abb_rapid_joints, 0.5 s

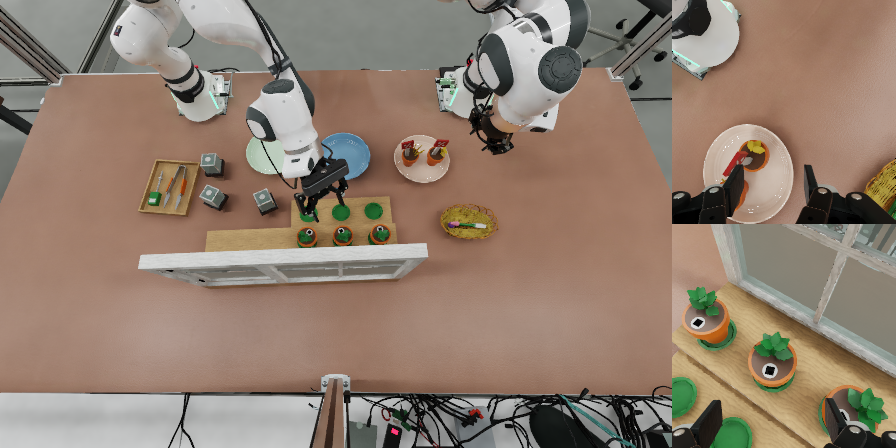R joints 71 27 -26 -115 0 172 14, 523 -6 181, 49 28 -83, 59 -81 8, 85. L joints 64 -64 -69 -137 -44 83 -96, 328 420 242, -29 11 -95, 83 53 -19, 54. Camera 823 26 935, -33 -2 -94, 0 100 -2
T_ROB_R: MoveAbsJ [70.6,26.6,-25.9,-115.3,-0.4,171.7,14.0], vmax, fine, tool0;
T_ROB_R: g_MoveTo 85.0;
T_ROB_L: MoveAbsJ [64.2,-64.0,-68.9,-137.0,-43.8,82.9,-96.5], vmax, fine, tool0;
T_ROB_L: g_MoveTo 53.9;

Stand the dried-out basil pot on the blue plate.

T_ROB_R: MoveAbsJ [67.5,30.7,-23.1,-109.6,3.5,170.5,16.3], vmax, fine, tool0;
T_ROB_R: g_MoveTo 84.9;
T_ROB_L: g_MoveTo 54.1;
